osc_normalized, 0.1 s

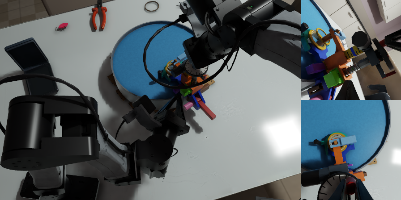R 318 -24 211, 41 26 -88, 56 -83 1, 12. L 229 18 137, 98 -19 -5, -6 -53 84, 0. Camera -88 -1 737, 46 12 -88, 13 -99 -7

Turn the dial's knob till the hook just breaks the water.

[-0.017, -0.022, 0.000, 0.001, 0.003, 0.004, 0.87, 0.000, 0.000, 0.000, 0.000, 0.000, 0.000, 1.00]
